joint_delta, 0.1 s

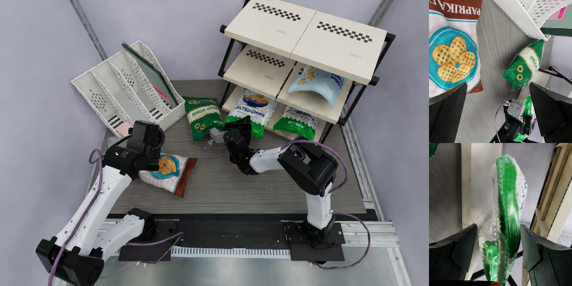R joints 48 115 54 39 50 -75, 412 -75 116, 97 -7 -25, 25 1 97, 62. L joints -20 55 54 -55 -25 -100, 256 259 207, 61 22 -76, 79 -11 61, 86. Camera -126 32 914, 49 3 -87, 1 -100 -2

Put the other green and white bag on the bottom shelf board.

R442540541561419474496
